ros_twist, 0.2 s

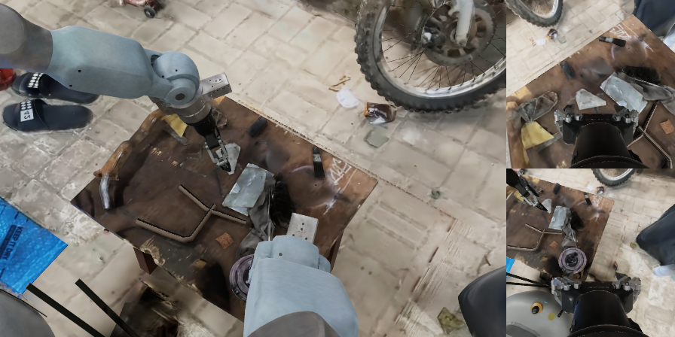R 425 -249 158, 33 11 -94, 34 -94 0, 102. L 656 88 36, 24 -18 -95, -61 -79 0, 97. Camera 52 -421 1094, 47 33 -82, 59 -81 1

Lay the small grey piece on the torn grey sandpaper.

right_twist: {linear: {x: 0.000, y: 0.000, z: 0.000}, angular: {x: 0.00, y: 0.00, z: 0.00}}
right_gripper: {position: 0.104}
left_twist: {linear: {x: -0.003, y: 0.016, z: -0.005}, angular: {x: -0.03, y: 0.01, z: -0.27}}
left_gripper: {position: 0.098}
